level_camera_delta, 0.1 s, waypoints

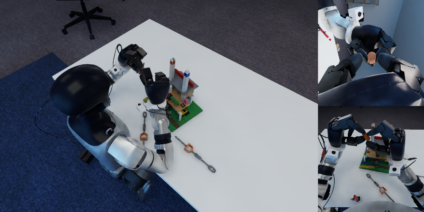R -62 510 518, -53 -7 85, -2 -99 -10, 25, tips -13 67 129, -13 100 126, -49 43 59. L -65 507 541, 74 3 -67, -5 -99 -10, 12, tips 5 72 124, 7 91 130, 46 40 57. Camera 794, 0 81 58, 100 0 0

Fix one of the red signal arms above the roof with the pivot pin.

R500499501500500500475t501504499i501497499 L500500499501500500488i500500500
